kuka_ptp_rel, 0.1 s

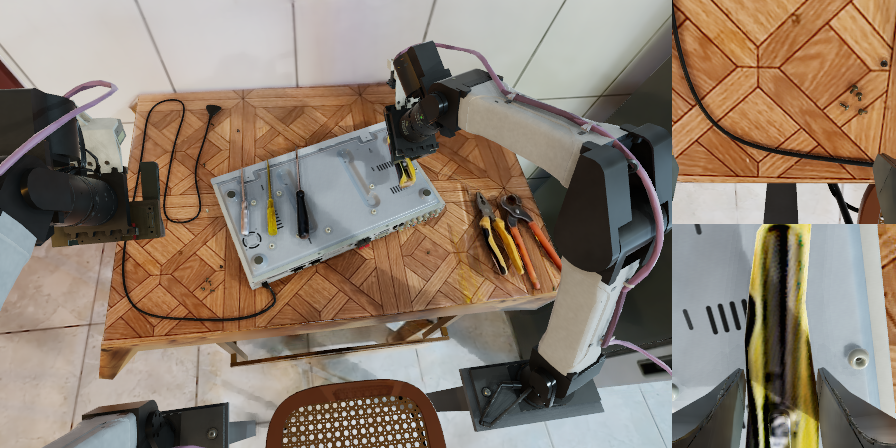R joints 20 118 95 -40 6 12, 448 -159 88, 46 6 -89, 12 -99 -1, 31. L joints 0 74 69 -57 0 0, 280 309 187, 46 0 -89, -1 -100 0, 86. Camera 2 66 694, 45 -11 -89, -13 -99 5

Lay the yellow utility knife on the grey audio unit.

R: PTP_REL {A1 3.58, A2 1.20, A3 1.72, A4 -1.63, A5 1.76, A6 3.61}
R: GRIP(0.0)
L: GRIP(87.0)
